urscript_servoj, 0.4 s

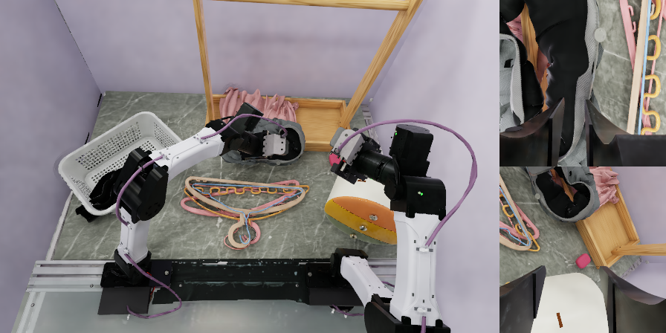R joints -3 52 78 -63 -34 -61, 227 -250 349, 70 51 -49, 71 -46 53, 57. L joints -44 114 94 -31 17 52, 361 -61 146, 24 -62 -74, -93 5 -35, 22. Camera -186 10 966, 52 -4 -86, 0 -100 4
servoj([-0.0578, 0.9040, 1.3563, -1.1047, -0.5941, -1.0584]) # right
rq_move(88) # right
servoj([-0.7667, 1.9917, 1.6339, -0.5454, 0.2997, 0.9002]) # left
rq_move(190) # left

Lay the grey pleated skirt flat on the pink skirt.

rq_move(86) # right
servoj([-0.7065, 2.1843, 1.8904, -0.5870, 0.3004, 1.0299]) # left
rq_move(255) # left
